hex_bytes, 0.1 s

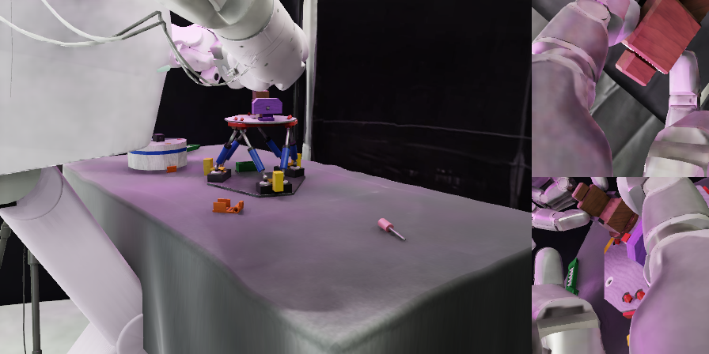R -14 -21 959, 35 -23 91, 93 2 -36, 50, tips -56 -67 199, -53 -127 198, -27 -78 95, -8 -80 90, 11 -87 79. L -19 29 1137, 29 70 -66, 92 -2 39, 28, tips -50 77 193, -50 116 194, -30 81 94, -8 84 90, 10 90 79. Camera 267, 0 22 98, 100 0 0

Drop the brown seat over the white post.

8008008008008008006F280080080080080080080080080080080080080080080080A7FF80B800800800FFF800800800800800800800800800800800800800800800
